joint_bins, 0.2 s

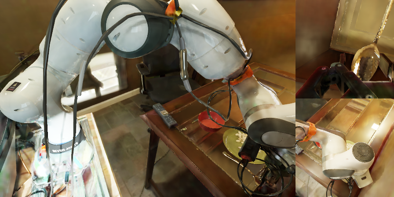R joints -29 46 -10 -90 9 135 27, 546 -419 11, -3 1 -100, 93 36 -2, 54. Camera 100 -485 577, 34 73 -59, 89 -45 -3

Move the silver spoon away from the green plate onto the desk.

131 125 128 123 127 129 130 140
